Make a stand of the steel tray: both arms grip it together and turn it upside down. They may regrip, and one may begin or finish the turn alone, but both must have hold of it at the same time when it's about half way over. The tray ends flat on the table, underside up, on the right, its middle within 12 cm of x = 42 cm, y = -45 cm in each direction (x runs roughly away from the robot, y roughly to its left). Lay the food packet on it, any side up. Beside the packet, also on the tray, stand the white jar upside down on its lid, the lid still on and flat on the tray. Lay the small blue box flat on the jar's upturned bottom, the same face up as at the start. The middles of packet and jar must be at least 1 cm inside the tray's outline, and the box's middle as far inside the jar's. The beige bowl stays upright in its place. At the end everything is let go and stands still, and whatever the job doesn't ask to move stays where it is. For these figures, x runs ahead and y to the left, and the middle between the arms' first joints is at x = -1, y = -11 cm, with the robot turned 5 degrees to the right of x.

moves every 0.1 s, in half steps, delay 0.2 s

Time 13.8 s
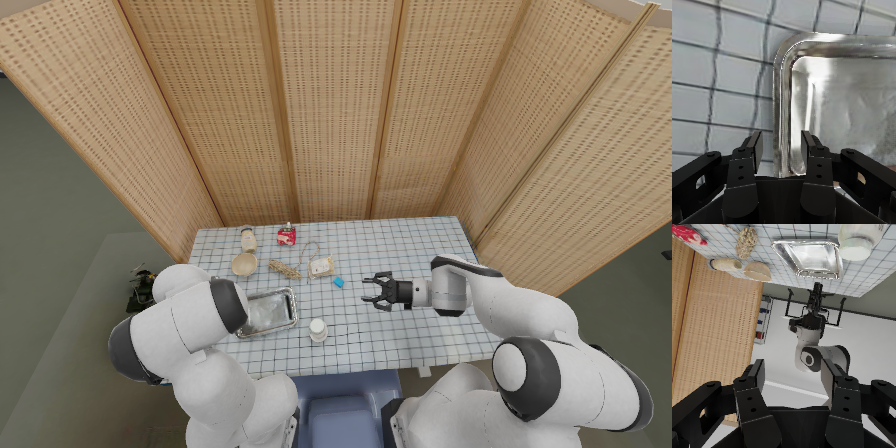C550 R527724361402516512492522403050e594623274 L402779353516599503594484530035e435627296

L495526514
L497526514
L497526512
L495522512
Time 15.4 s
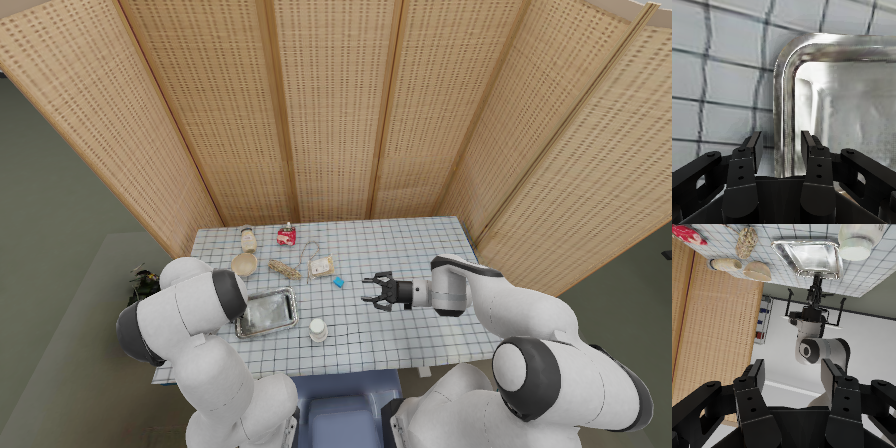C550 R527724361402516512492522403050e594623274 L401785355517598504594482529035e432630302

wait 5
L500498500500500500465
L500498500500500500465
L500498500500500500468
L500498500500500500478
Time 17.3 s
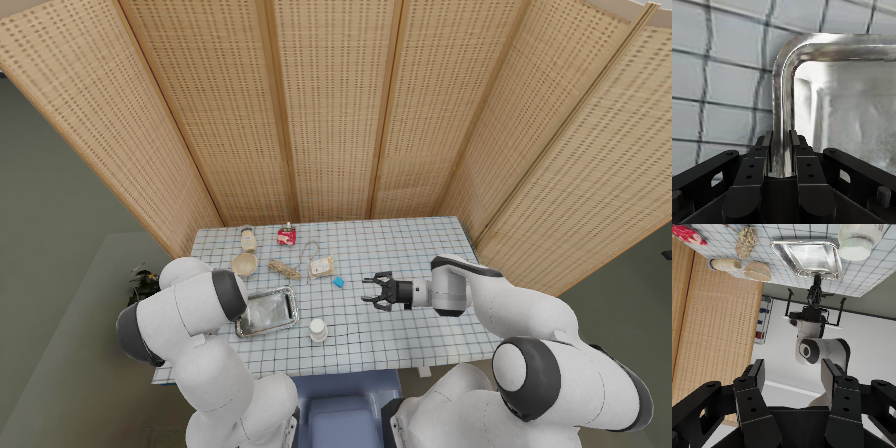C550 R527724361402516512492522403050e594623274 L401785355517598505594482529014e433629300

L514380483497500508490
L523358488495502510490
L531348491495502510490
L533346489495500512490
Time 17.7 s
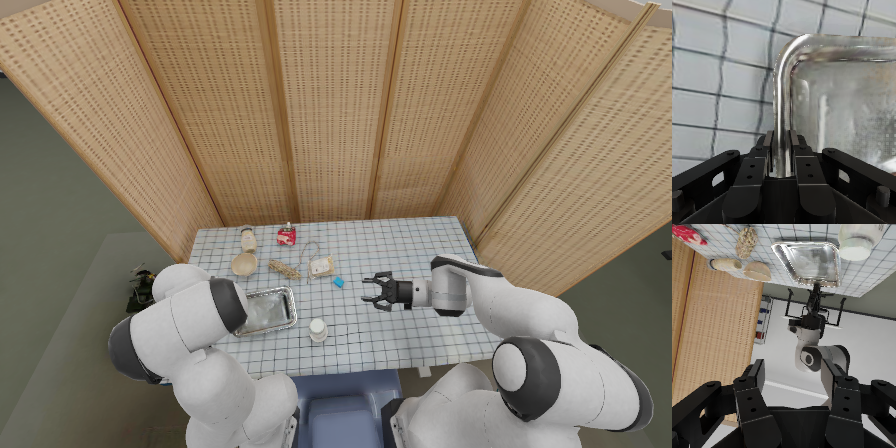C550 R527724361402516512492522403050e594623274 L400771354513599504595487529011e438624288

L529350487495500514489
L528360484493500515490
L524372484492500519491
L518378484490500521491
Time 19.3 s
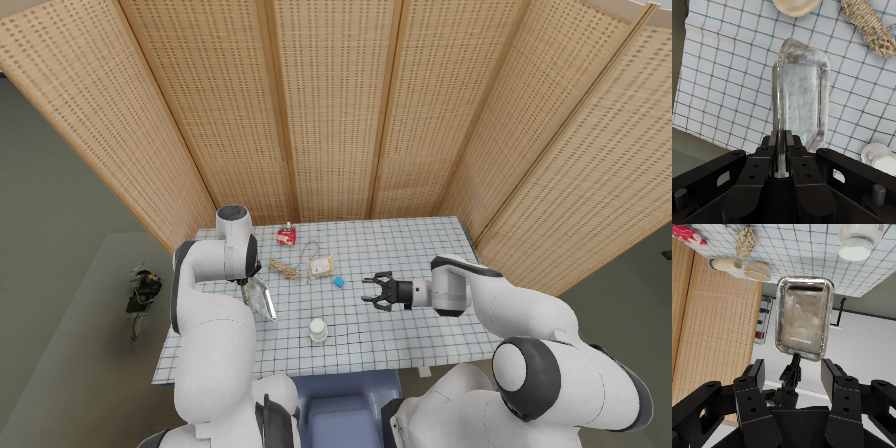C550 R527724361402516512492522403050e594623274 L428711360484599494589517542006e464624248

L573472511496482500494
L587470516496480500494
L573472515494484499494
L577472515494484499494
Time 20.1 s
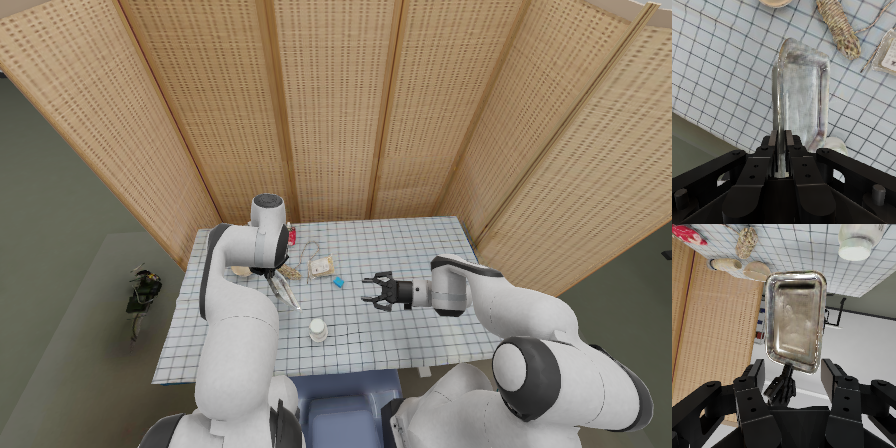C550 R527724361402516512492522403050e594623274 L450706364485599493582516554006e465624250

L579472517494482499494
L589470518494480499494
L573472515494484499494
L577472515494484499494
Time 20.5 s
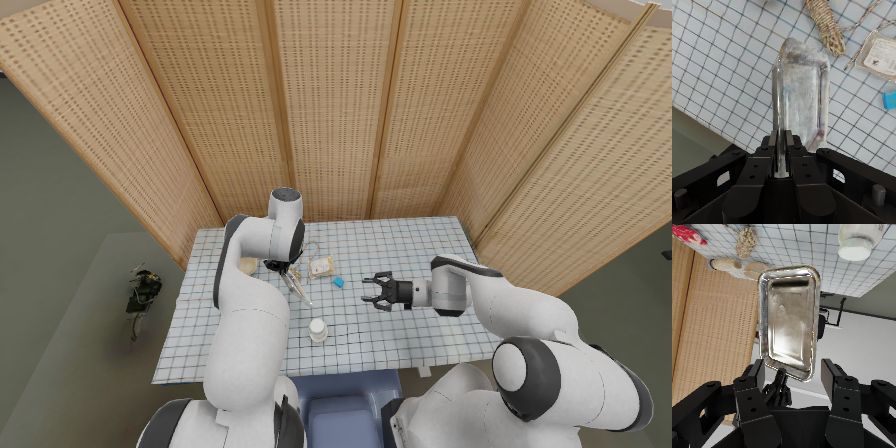C550 R527724361402516512492522403050e594623274 L461704367486599492578516560006e465624253

L575472515494484499494
L575474515494484499494
L569474514494486499494
L551478511494488499494
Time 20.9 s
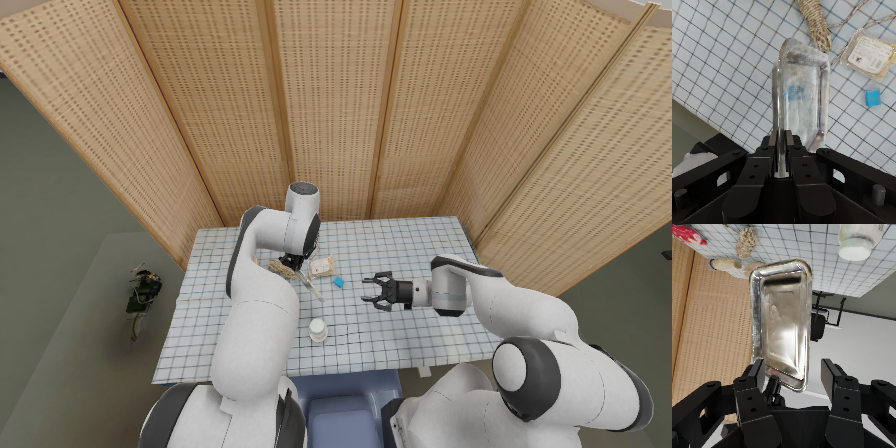C550 R527724361402516512492522403050e594623274 L472702369487599491574516565006e465623257

L541478508494488499494
L536480505494490499494
L532480503494490499494
L530480501494492499494
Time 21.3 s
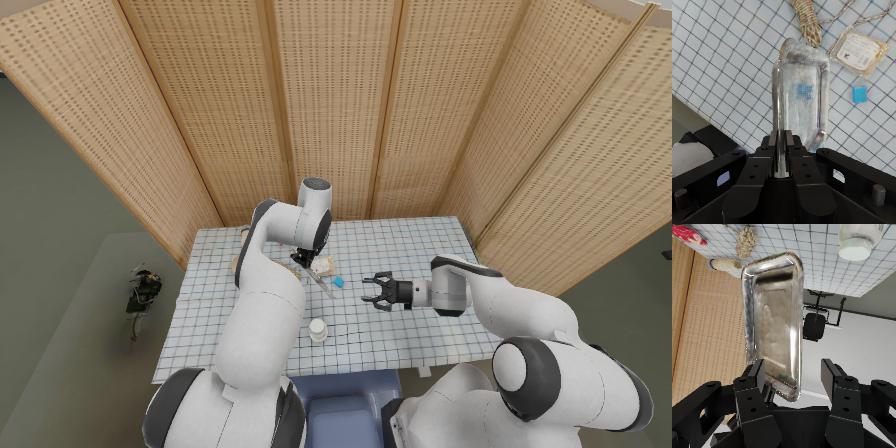C550 R527724361402516512492522403050e594623274 L479701371487599490572516568006e465622260

L528482501494492499494
L526482500494492499494
L526482500496492502494
L526482500496494502494
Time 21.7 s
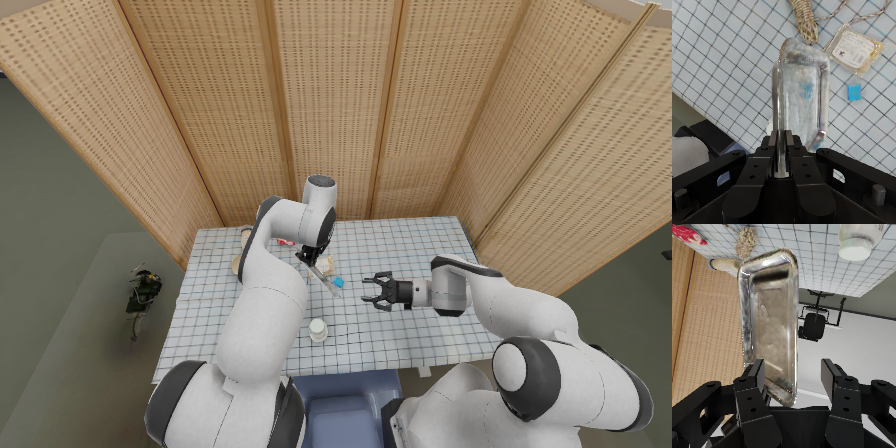C550 R527724361402516512492522403050e594623274 L482700372488599490570516569006e464622262

L520484498496494502494
L512484497494496501494
L507484495494496501494
L504486496494496501494
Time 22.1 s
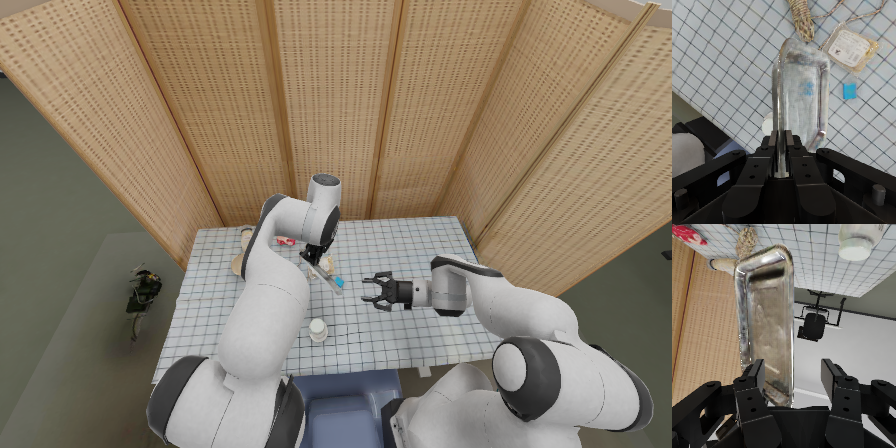C550 R527724361402516512492522403050e594623274 L485700373488599490570516570006e464622263

L504486496496496502494
L504486496496496502494
L504486496
L502490498
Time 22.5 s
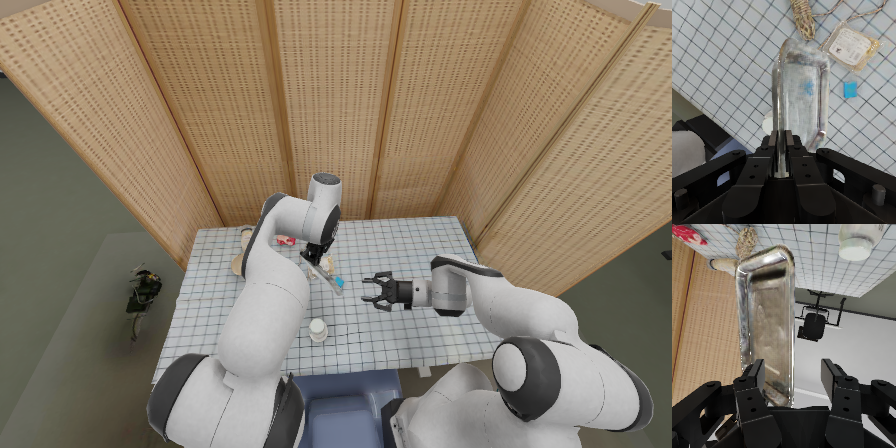C550 R527724361402516512492522403050e594623274 L485699372489599488569516571006e464622264

L498494500
L494500501
L492502501
L494502501
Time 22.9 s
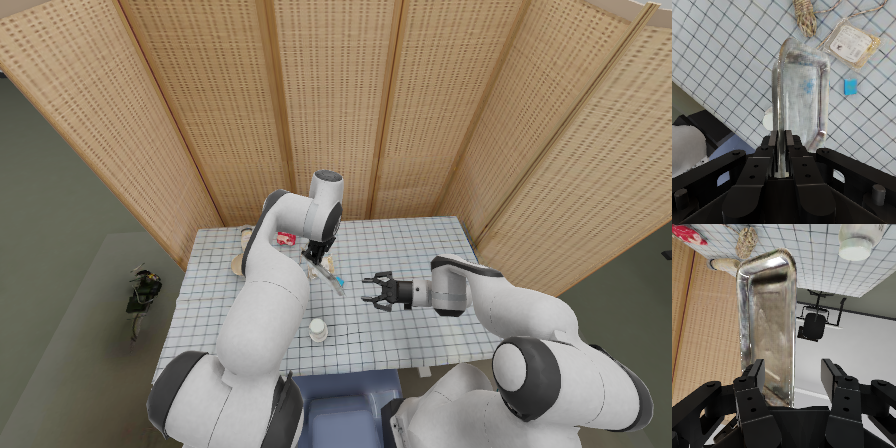C550 R527724361402516512492522403050e594623274 L486698372489599487568517571006e464622265

L496502500
hold
hold
hold
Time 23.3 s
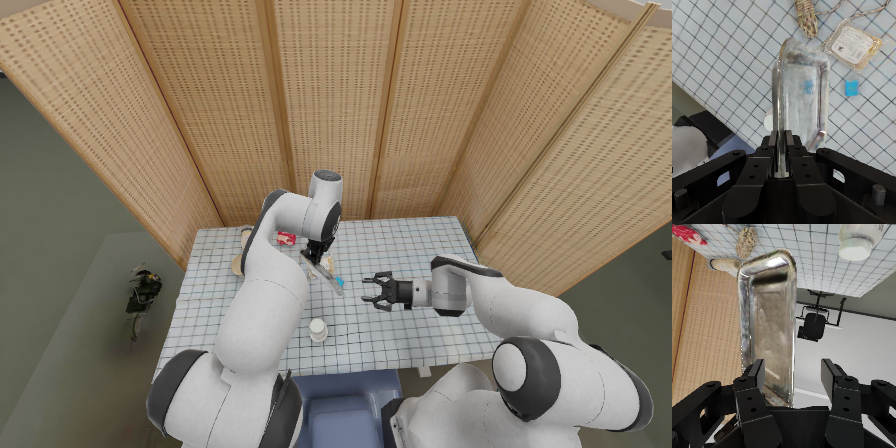C550 R527724361402516512492522403050e594623274 L486698372488598487568518571006e463622265

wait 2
R472510501498500502500
R444518503495500506500
R439522504493500507500
R423530505495498506500
R423532507
R427530511
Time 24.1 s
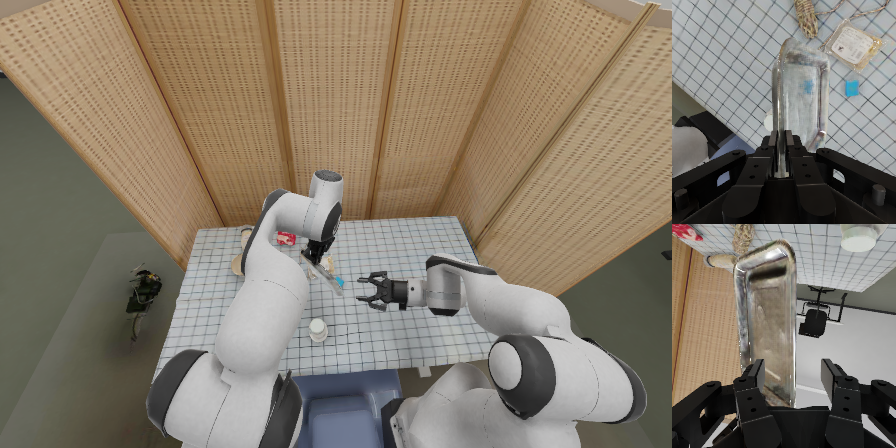C550 R520724360402514512491519402050e591623277 L486698372488598487568518571006e463622265

R434526514502500502500
R448522515
R459518514
R464516515
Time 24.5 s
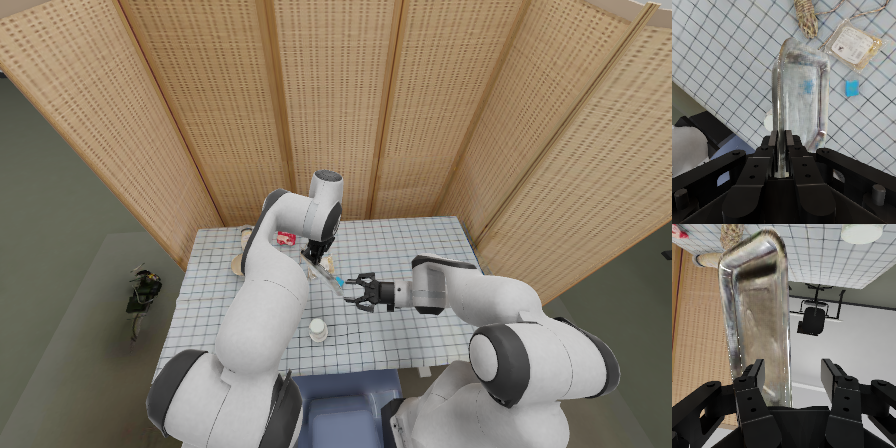C550 R510726361401514511492517402050e585622282 L486698372488598487568518571006e463622265

R469514513
R471512511
R471512511
R471512509
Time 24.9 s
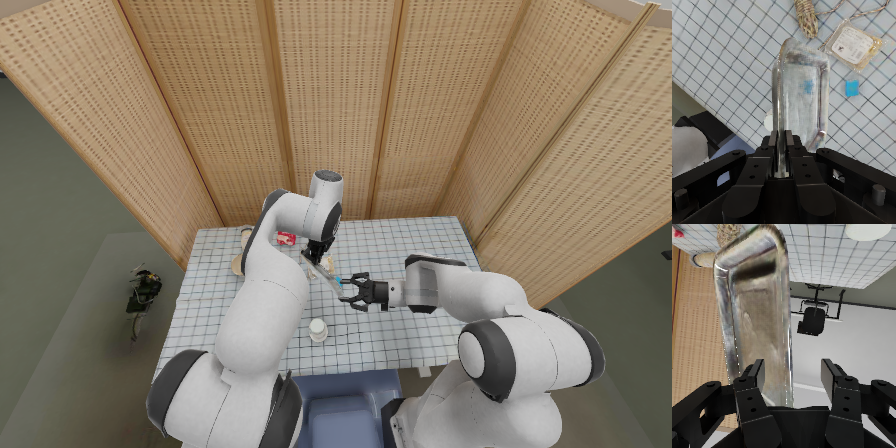C550 R506727361402514511492516402050e582622285 L486698372488598487568518571006e463622265

R471514509
R477514510
R483512508
R489512509
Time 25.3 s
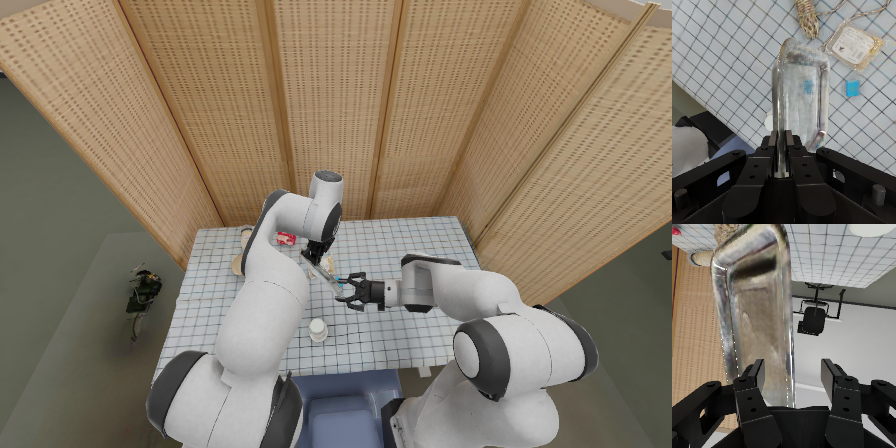C550 R504727362401514510492516402050e580622286 L485698372488598487568518571006e464622265

R491510509504502502460
R491508509504502502460
R491508509504502502460
R491510507504502500461
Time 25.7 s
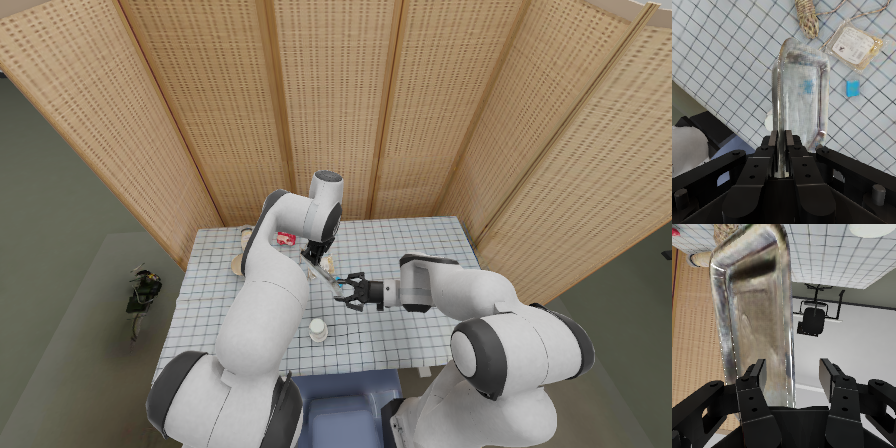C550 R503728362401514511492516402039e579622287 L485698372488598487568518571006e464622265

R494510503504500500470
R496506502502500500479
R500502502500500500488
R502500500498500500491
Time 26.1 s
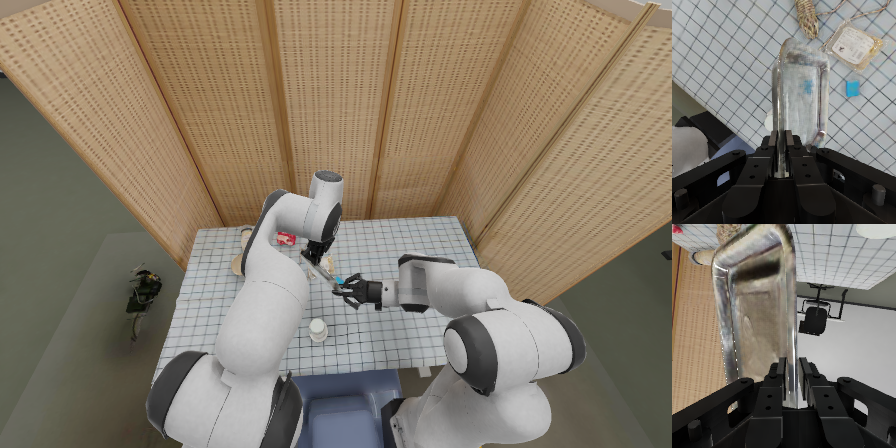C550 R502729363401513512491519402009e577622288 L485698372488598487568518571006e464622265

R502498498498500500491 L502496502
R502498498498500500491 L502496502
L502496502
L502496502
L502496502
L502496502
L502496502
L502496502
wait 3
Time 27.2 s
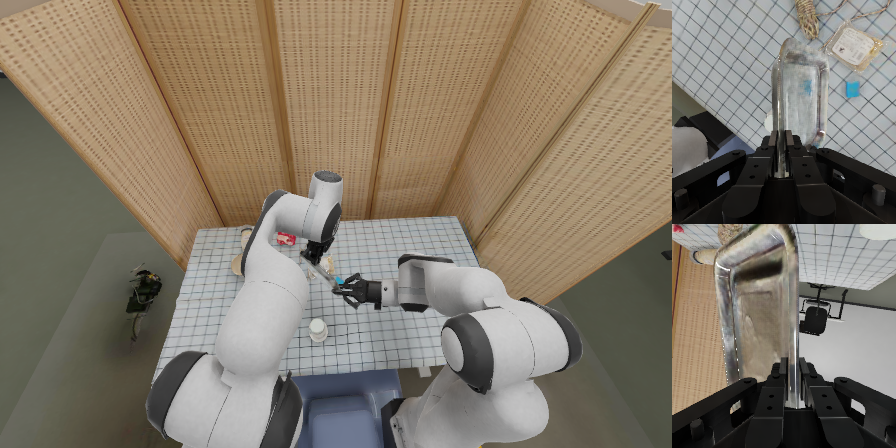C550 R502729363401513512491519402009e576622289 L485698372488598487568517571006e464622265

hold
R502502496
R502502496
R500502496
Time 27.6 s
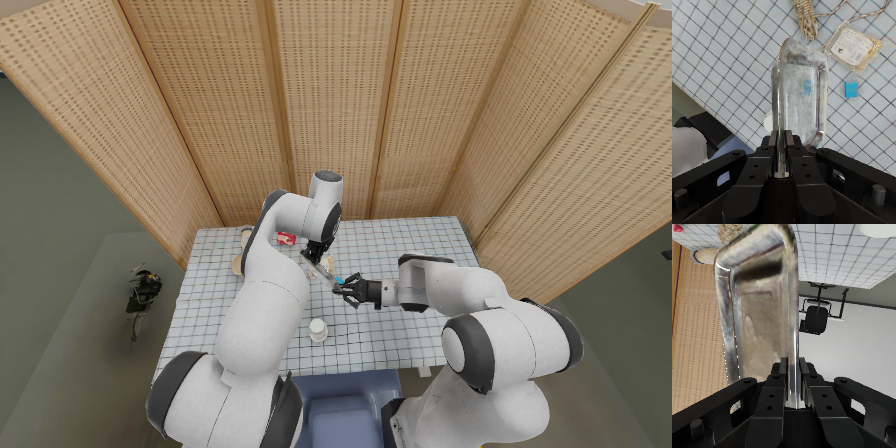C550 R502728363401512512491518402009e576622288 L485698372488599488568517571006e464622265

R500502496
R500504496
R500504496
R500504498
R493504489493500505491 L500502498491500505494
R486506483487500513491 L498500498485500513494
R476504474480500522491 L498500498476500522494
R470502473475500528491 L498498502471498527494
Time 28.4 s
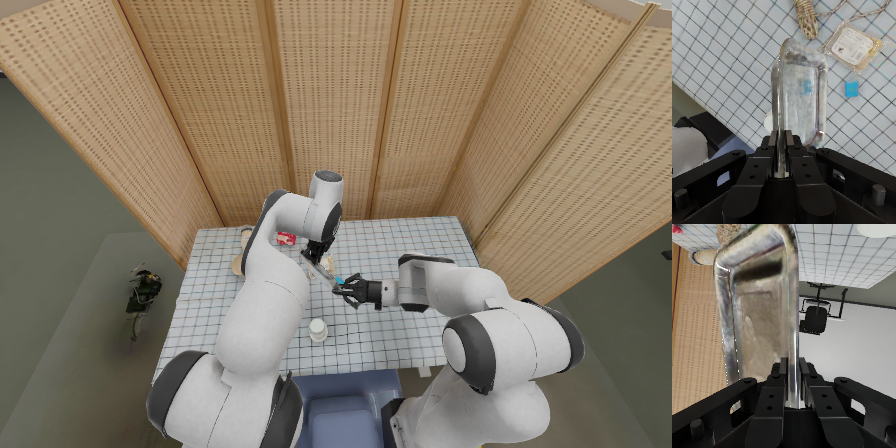C550 R502729362401512511491516402009e576622289 L485698372487598486568519570006e463622267

R466502475471502531491 L499500508469498531494
R464502479469504533491 L499502512467496533494
R464500481469504533491 L499502516465496533494
R463498483469504533491 L497502516465494533494
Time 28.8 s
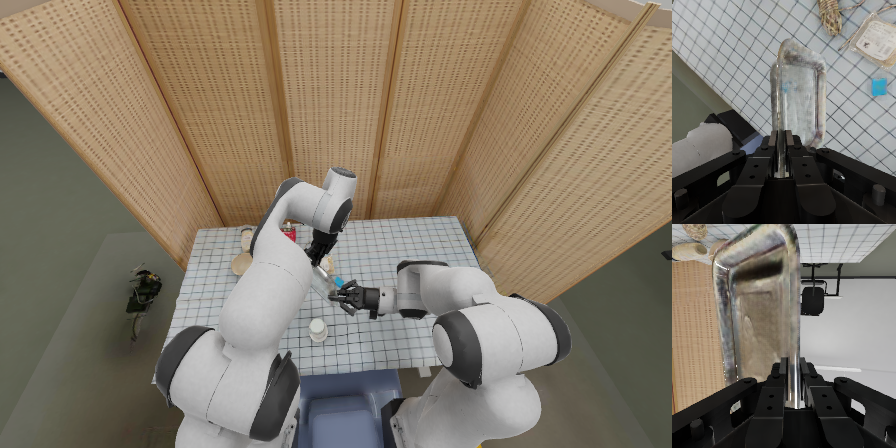C550 R497728355400500509491500400009e571623292 L485697370473592473565538566006e461622277

R467498485473504532491 L499504516467494531494
R471498487475504528491 L501504516471496529494
R482502496484504521491 L505504514480496520494
R490504503493504513491 L505502513489496515494
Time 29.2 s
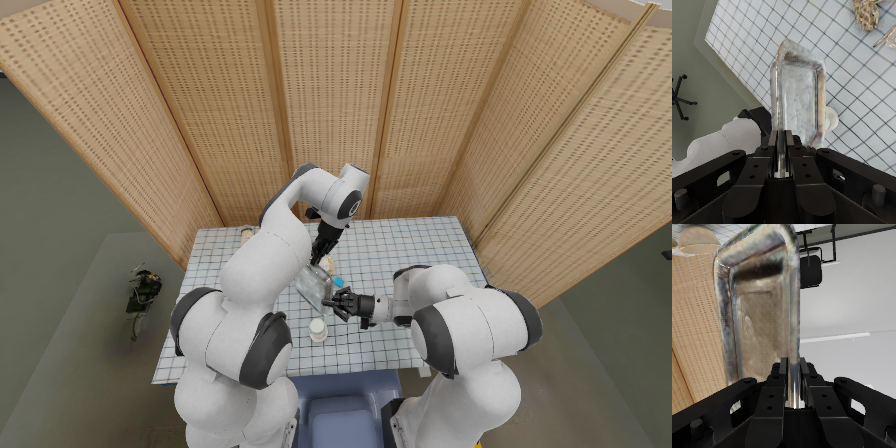C550 R492726351401487509493483402009e563625296 L484697370461582459558557558006e457625293

R495504508499506508491 L505498511495498510540
R495502508501504506491 L505494507499498508540
R493502507503504506491 L506492505501498508540
R495496510503504506492 L506498499501498508534
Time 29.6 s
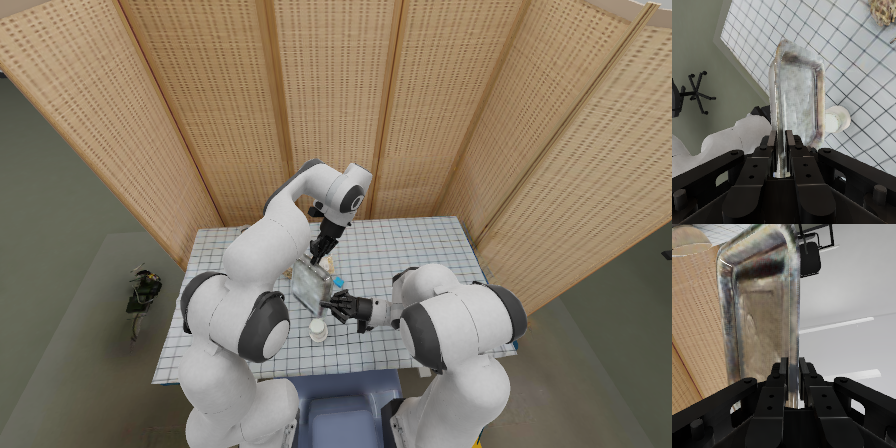C550 R492727350402485510493478403008e559626298 L484698372460579454556561556016e455628301

R495492514505506507492 L506506497499498508525
R499490514506504505492 L504512496497498506516
R499492512506504505492 L500512498498498504507
R501494510 L498510502
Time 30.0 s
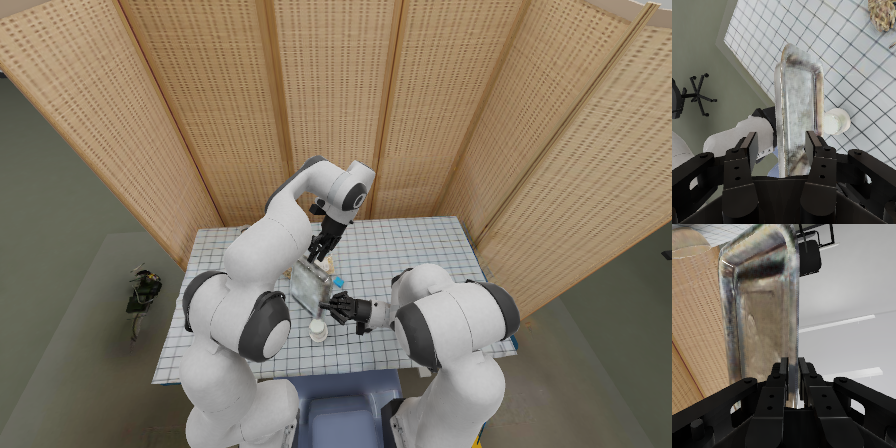C550 R491728350402483511493477403008e557627299 L485696372457578455554562556050e456628302

R501496506 L496504502
L496498502
L498494500
L500494498
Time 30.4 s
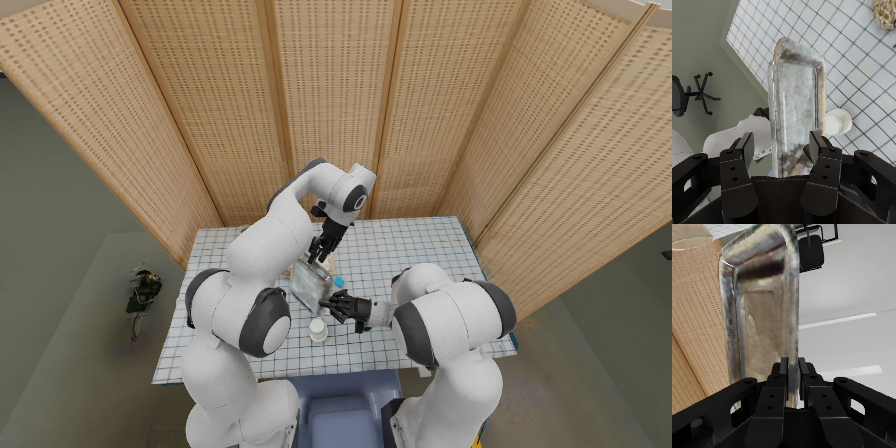C550 R491727351402482512492479403008e557628300 L485698372457577454553563556050e455629303

L500496496
L500498496
L510482505
L517464516
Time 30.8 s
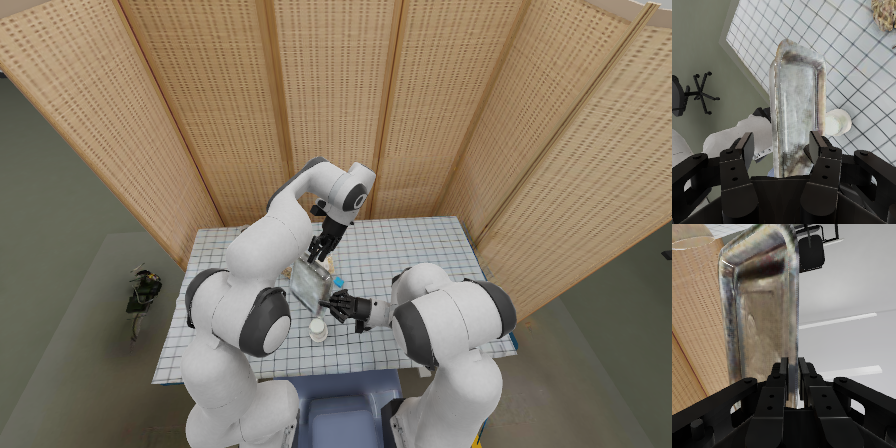C550 R491727351402482512492479403008e557628300 L485698372457578454553563556050e456629304

L518438520504500496500
L518422522509500491500
L512436519509500491500
R516508497488500499492 L507434513509500489500
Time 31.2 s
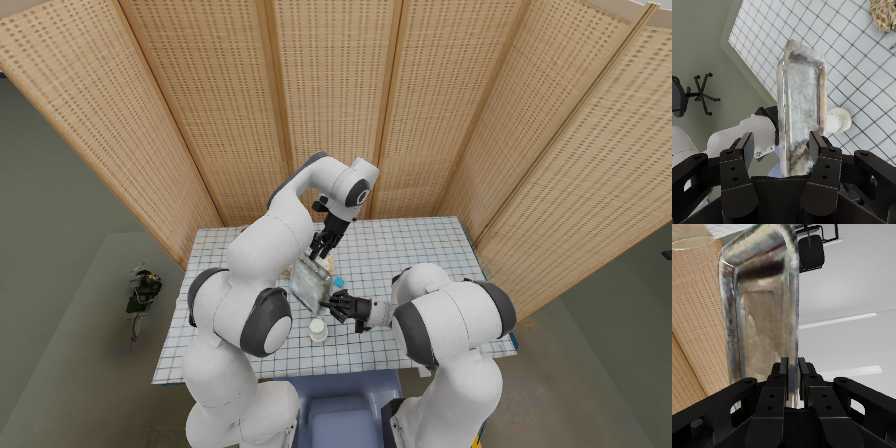C550 R491727351402482512492479403008e557628300 L487690373457579456554562557050e456629304

R531516495478500500492 L504430504509502487500
R558520501464500501492 L497468508509494485535
R582522508456500500492 L493510513508488483535
R579518509460500500492 L493536515506486482532
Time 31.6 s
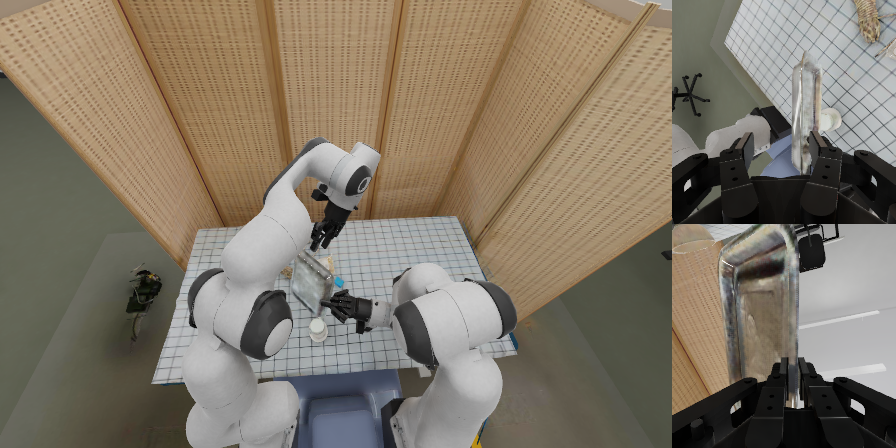C550 R493728352403483514491472404008e558628300 L488681376460583460555556562053e456628303

R587512518462500500492 L490568525508482481523
R589508520462498502492 L487586527510476479514
R592508525460496502492 L487596527512472479505
R596508529460496502492 L486598525514470479500
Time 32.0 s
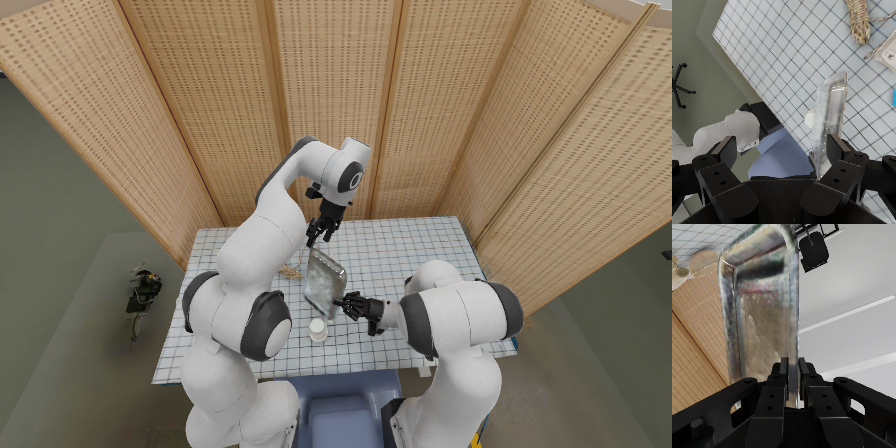C550 R507731355403486519490453412008e561628303 L486688381471587460553549569085e455628301

R595510533460496500492e526506522 L486598525516468479500
R595512533460496500492e524508524 L486594523516468479500
R595512533458496500492 L486592523516466481500
R595512533458496500492 L484592523516466481500
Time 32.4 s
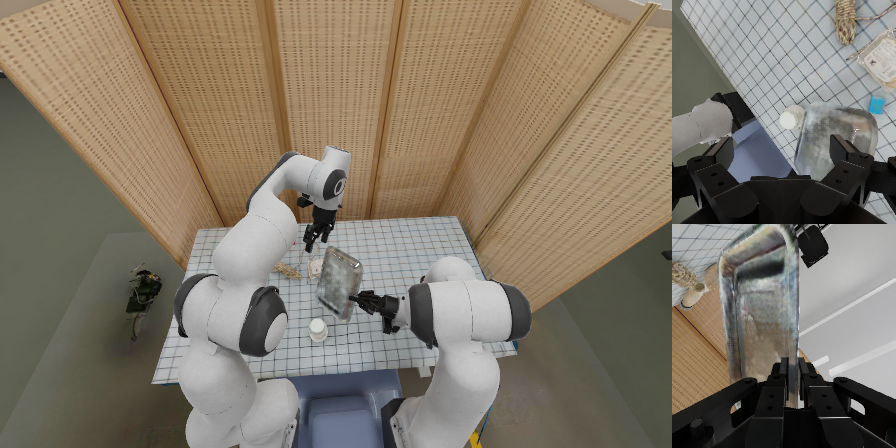C550 R519732360403488522489439421008e565628305 L484700386483591461548542577085e453627301

R594512531458496500492 L486592525518466482500
R596512531458494500492 L486592525518466480500
R596514531458494500492 L484592525518466480500
R596514531458494498492 L484590525516466479500
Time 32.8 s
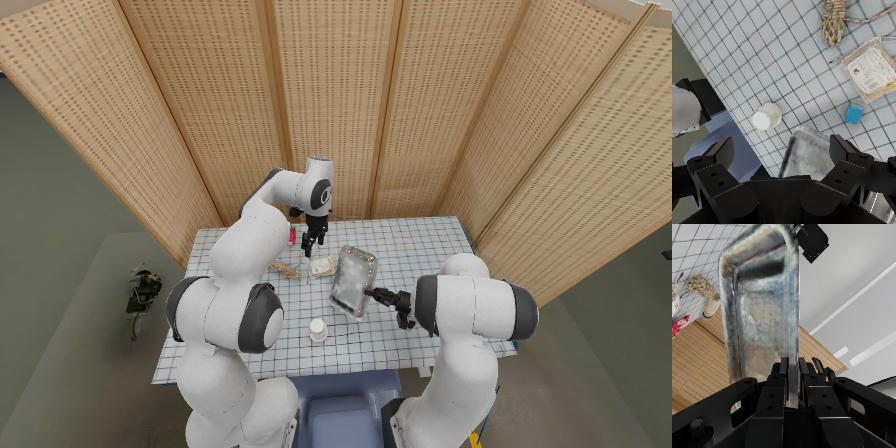C550 R533732365404491525489425434008e568630308 L482713391496594466539533586085e450627301

R598516531458494498492 L482590524516466481500
R598516529458494498492 L483590527516466481500
R598516529458494498492 L485590531516466481500
R598518529458494498492 L487592533516464479500
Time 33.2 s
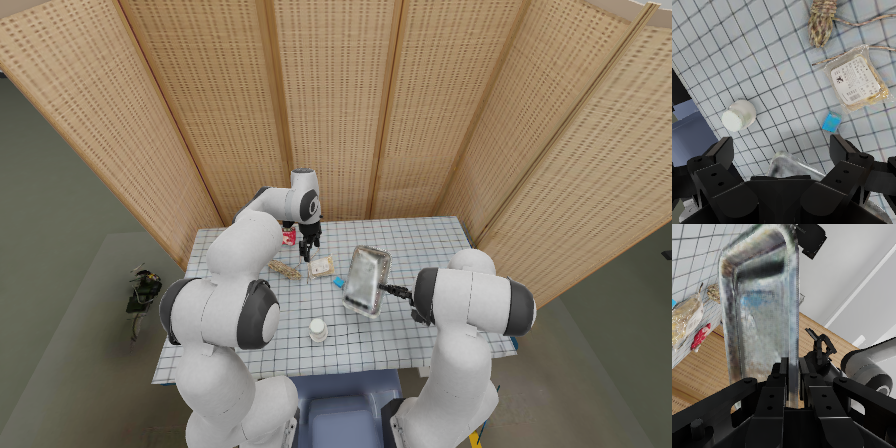C550 R547733371404495527490415449008e570632313 L479726395509596472529524593085e448628302

R598518529456494498492e515532550 L485594535516464479500
R598518529456494498492e519534550 L485596535516464479500
R600518529456494500492 L483596537516464479500
R598520531456494500492 L482596539516464479500
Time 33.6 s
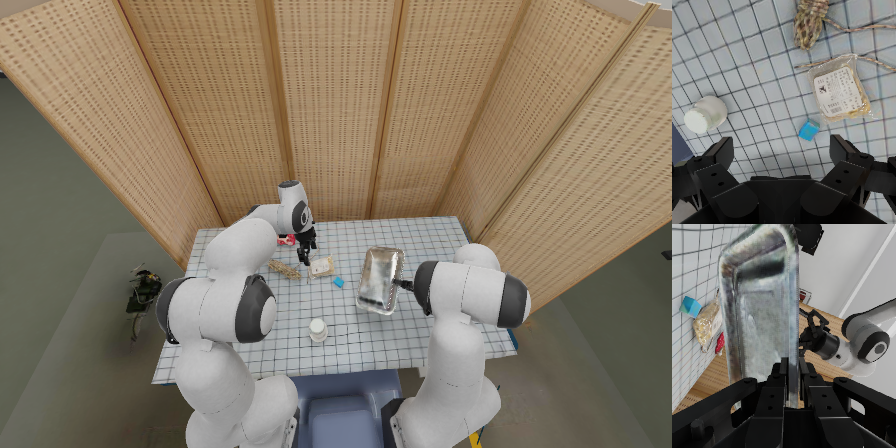C550 R561735376404500528490407466008e572636319 L477739400521596481516516597085e446629304

R592524531456494500492 L482592539514466479500
R580542525458492498492 L480592538516466479500
R570556523460492498492 L478594540516466479500
R561566518462492498492 L476590538516468479500
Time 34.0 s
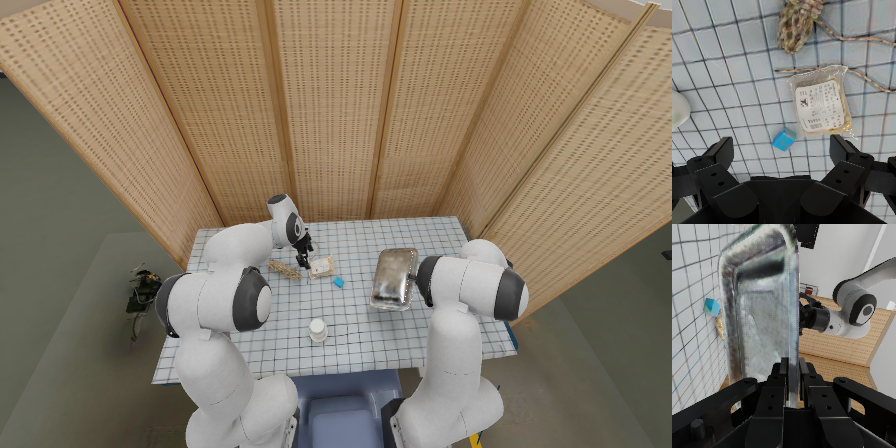C550 R575736381404504529491402484008e576641325 L475752406531594491501509600085e442632310

R541554510470492499492 L479564526513478485500
R528554505478492500492e518548542 L480556524513482487500
R518552504484492501492e517542536 L482546524513482489500
R516548503486494499492 L484542525513482489500
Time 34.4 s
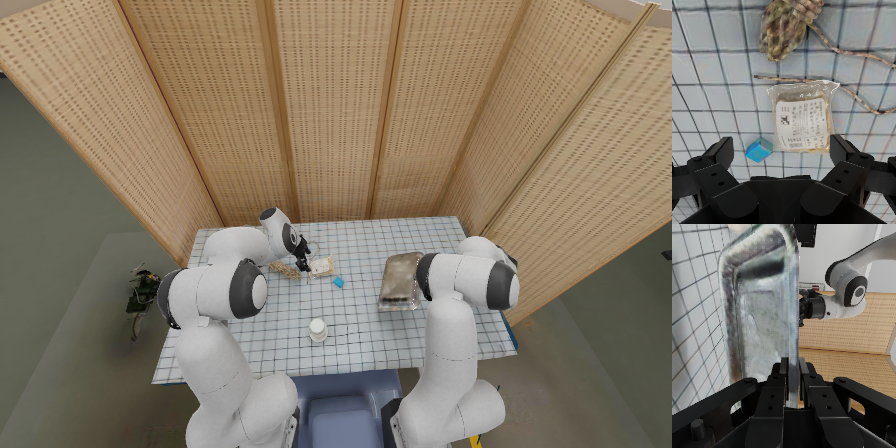C550 R581744383404508527491400497008e578648332 L474763410539592499489505599085e438636315

R514538501488494499492 L484534519511486491500
R512534501490494497492 L487524513509490495500
R510528503492496497492 L487514509506494497500
R508526503494496499492 L489504507506496497500
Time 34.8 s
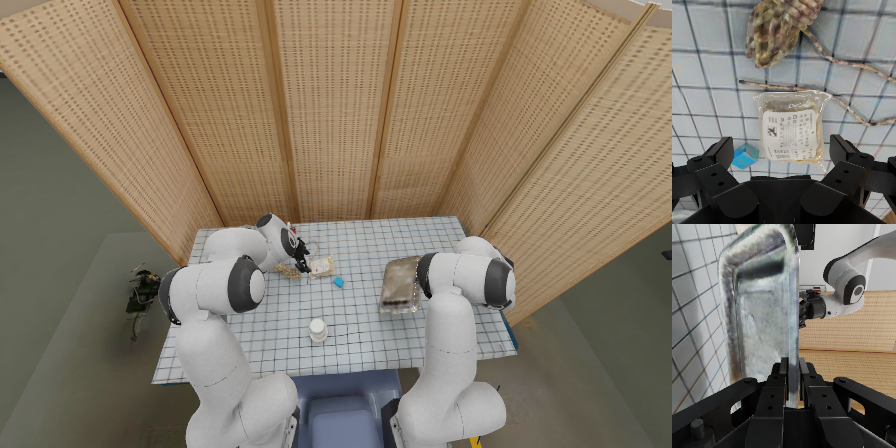C550 R582750383404508526491400500008e580652336 L473769412542591504483503599085e436639318

R508524503 L489502507508496497500
R508524503 L489500507508496497500
R510524503 L489500507508496497500
R508522503 L492502503506496499500
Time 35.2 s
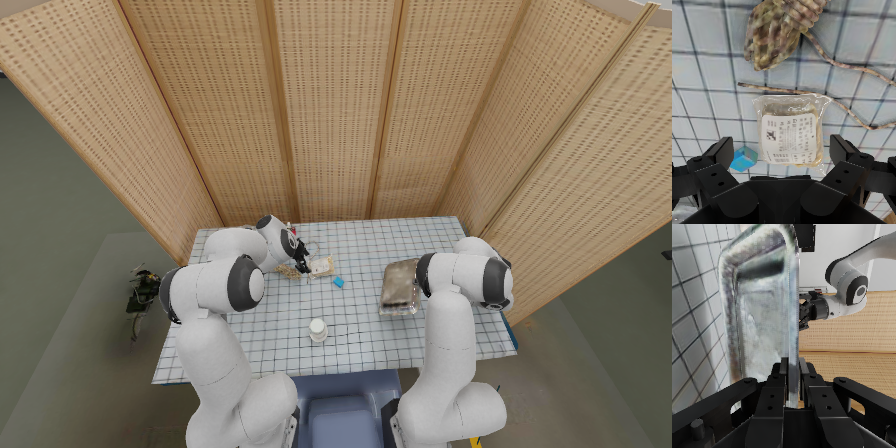C550 R582753383403509525492400502008e581655338 L473769413543590505483502598085e436639319

R508516505 L494504499
R508510505 L498504498
R507506507 L502502498
R507504507
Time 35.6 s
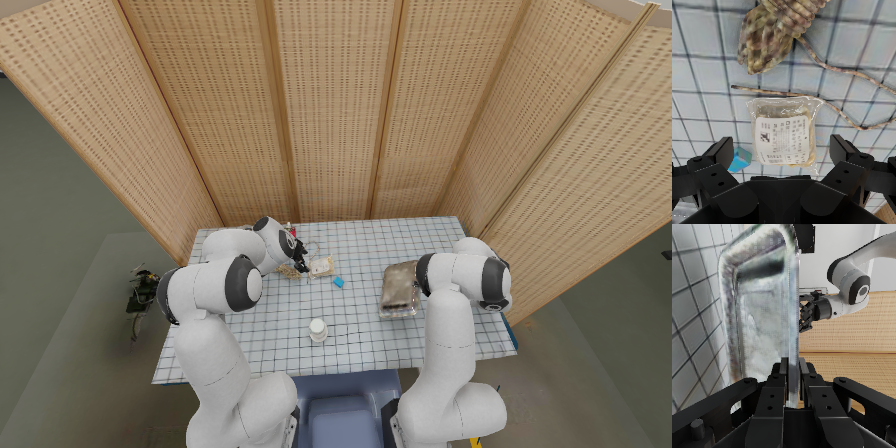C550 R582756383403509524492400503008e581657339 L471769413543590508481500598085e435639318

R507502507
R508502505
R506502503
R504502500
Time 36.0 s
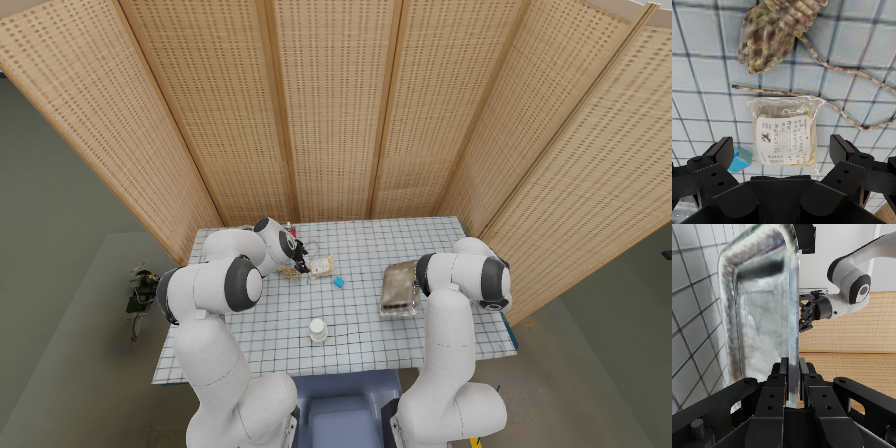C550 R583756383403509524491400502008e581657339 L472769413543590509481500598085e435639318

hold
hold
hold
hold
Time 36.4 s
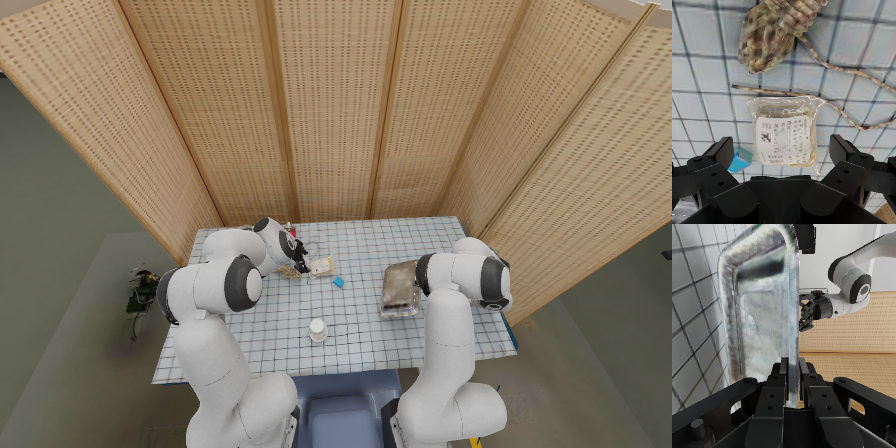C550 R583756384403509524491400502008e581658340 L472769413543590509481500598085e435639318

hold
R500498500500500498514
R500498500500500498507
R500498500500500498507
hold
